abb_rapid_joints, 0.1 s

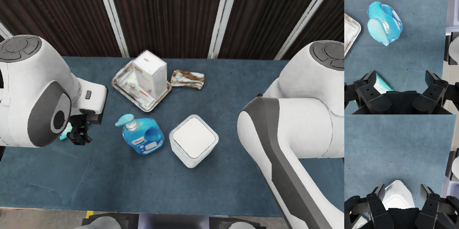R joints 2 -41 1 -153 1 112 43, 329 -232 307, -1 -1 -100, -100 -9 1, 62. L joints -1 -40 0 -154 1 112 46, 327 246 302, -3 1 -100, -100 4 3, 85. Camera 121 -3 892, 39 2 -92, 4 -100 -1
T_ROB_R: MoveAbsJ [1.9,-40.5,1.2,-153.3,0.7,112.2,42.6], vmax, fine, tool0;
T_ROB_R: g_MoveTo 62.2;
T_ROB_L: MoveAbsJ [-1.0,-39.9,0.2,-153.5,0.6,112.1,45.9], vmax, fine, tool0;
T_ROB_L: g_MoveTo 85.0;

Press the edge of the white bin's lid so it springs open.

T_ROB_R: MoveAbsJ [8.3,-39.7,2.7,-157.8,2.2,118.1,36.4], vmax, fine, tool0;
T_ROB_R: g_MoveTo 21.2;
